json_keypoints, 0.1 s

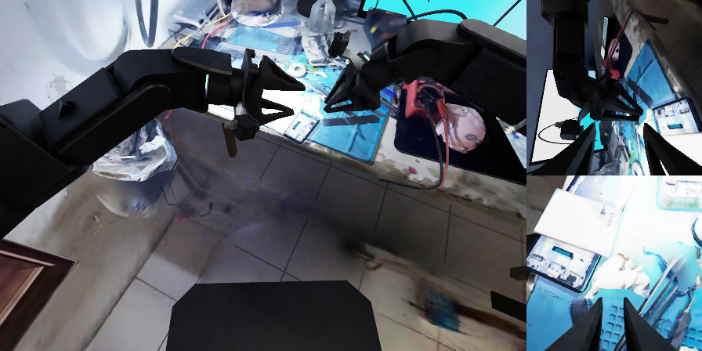R 594 -124 23, 14 60 -79, 97 -24 -1, 20. L 526 -31 100, 6 -95 -30, -14 29 -95, 46. Base. Camera 219 23 374, 51 -1 -86, -2 -100 0
{"right": {"points": [577.5, -195.2, 118.3, 574.5, -119.0, 23.6, 613.2, -128.5, 23.1]}, "left": {"points": [519.0, 83.7, 135.6, 521.0, -21.4, 69.0, 530.5, -40.1, 131.3]}, "base": [0.0, 0.0, 0.000]}

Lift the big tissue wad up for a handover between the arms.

{"right": {"points": [579.6, -193.6, 116.5, 576.8, -117.3, 21.8, 615.1, -126.8, 21.3]}, "left": {"points": [522.6, 84.4, 143.9, 523.5, -17.3, 73.6, 525.2, -38.4, 129.4]}, "base": [-0.1, 0.0, 0.000]}
